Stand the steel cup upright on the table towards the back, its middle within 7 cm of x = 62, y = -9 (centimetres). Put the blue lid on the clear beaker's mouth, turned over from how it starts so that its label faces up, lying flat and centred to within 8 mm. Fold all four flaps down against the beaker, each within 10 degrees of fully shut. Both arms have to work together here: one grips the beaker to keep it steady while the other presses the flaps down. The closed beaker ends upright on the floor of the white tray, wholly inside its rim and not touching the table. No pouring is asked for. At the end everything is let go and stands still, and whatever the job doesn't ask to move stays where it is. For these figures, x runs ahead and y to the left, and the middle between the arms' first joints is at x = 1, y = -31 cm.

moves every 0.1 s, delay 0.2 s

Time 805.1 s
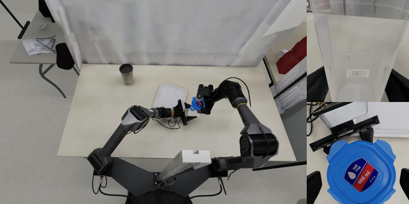C563 R565699351471595513526495596099 L566729351598519511512499401065

R499505502
R499504501
R499503501
R499503501
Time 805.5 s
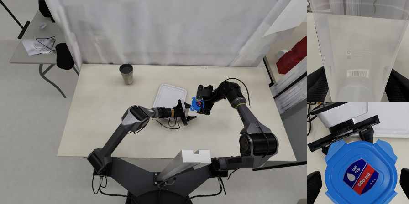C563 R565701351471595513526495596099 L566729351598519511512499401065

R499503501
R499503501
hold
hold
hold
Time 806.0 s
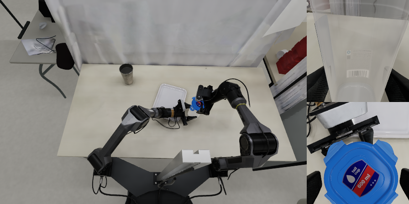C563 R564701351470594514527495596099 L566729351598519511512499401065

hold
hold
R500500500500500500481
R500500500500500500481
R500500500500500500490
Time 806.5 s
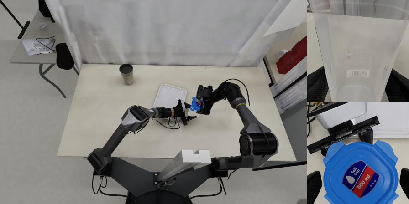C563 R564701351469594514528495596095 L566729351598519511512499401065

R500500500500500500493
R500500500500500500493
R500500500500500500493
R500498500
R500496500499501500490
R500495500498507500490
R500493501497512500490
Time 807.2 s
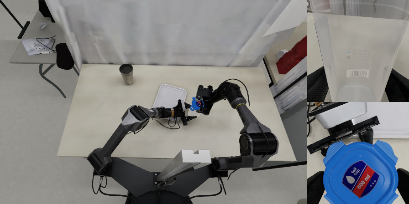C563 R564701351469594514528495596088 L566729351598519511512499401065

R500493503496521500490
R501494503495526499490
R500495503495525498490
R501495503496521498490
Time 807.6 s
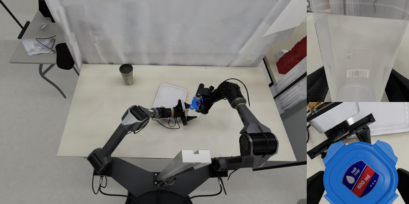C563 R564701351471595514543500590088 L566729351598519511512499401065

R502495503499513498490
R502496502500506498490
R501497502
R500498502
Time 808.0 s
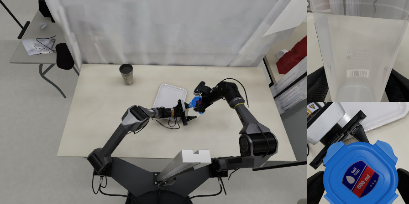C563 R564701352475596514561504579088 L566729351598518511512499401065

R500500502
R500503502
R500504501
R500504501
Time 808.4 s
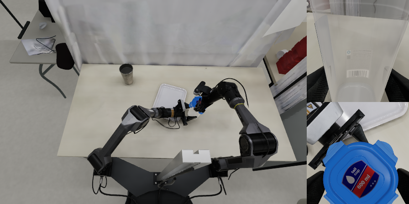C563 R565701352475596515562504578088 L566729351598518511512499401065

R500502501
hold
hold
hold
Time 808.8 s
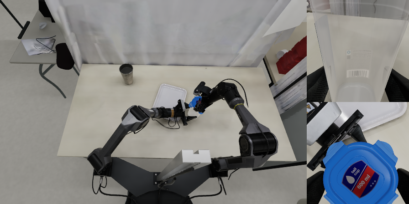C563 R564702352476596516562503578088 L566729351598518511512499401065

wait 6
R500501499500500500514
R500501499500500500513
R500501500500500500509
R499498501
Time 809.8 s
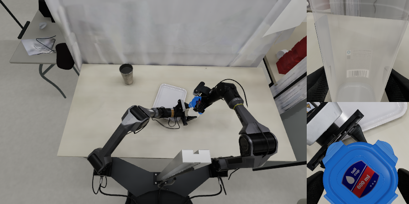C563 R564703352476596516562502579094 L566729351598518511512499401065

R499497501
R499497501
R500494501
R500491501
R500484501
R500478500
R502480498501493497500
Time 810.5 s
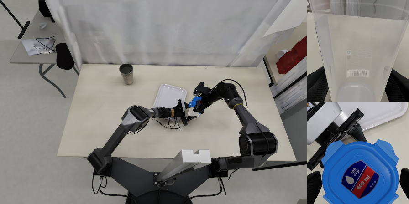C563 R564702353476596516562502579099 L566729351598518511512499401065

R504485497501485493500
R508491497503473488500
R510495497504464484500
R512499498504458481500
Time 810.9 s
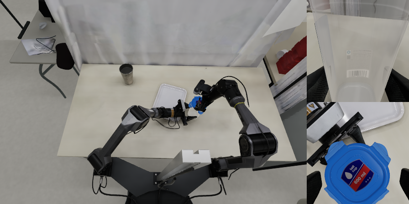C563 R565697353479596516554498584099 L566729351598518511512499401065

R513501498504457480500
R511501499503464483500
R509500499502471486500
R506499499501483492500
